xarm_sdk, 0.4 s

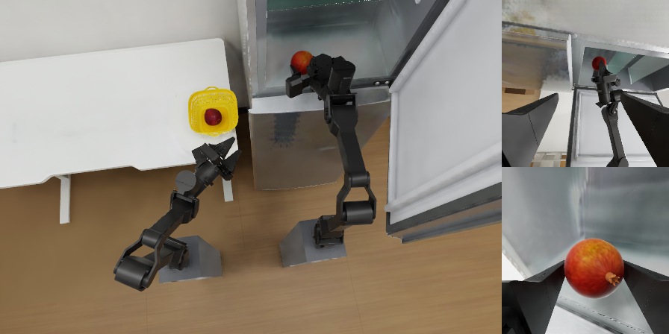R 492 -221 413, 91 32 -28, 32 -95 -2, 68. L 287 13 324, 61 -79 9, 6 16 98, 84. Camera -85 14 1224, 32 -4 -95, -13 -99 0
right.set_servo_cartesian([491.6, -221.2, 412.7, -175.8, -73.9, 14.8])
right.set_gripper_position(670)
left.set_servo_cartesian([287.2, 12.9, 324.0, 84.8, 8.5, 37.1])
left.set_gripper_position(832)

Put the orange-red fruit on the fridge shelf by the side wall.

right.set_servo_cartesian([585.7, -206.3, 406.5, -175.7, -73.8, 16.8])
right.set_gripper_position(620)
left.set_servo_cartesian([287.3, 12.7, 323.8, 84.7, 8.5, 37.1])
left.set_gripper_position(829)
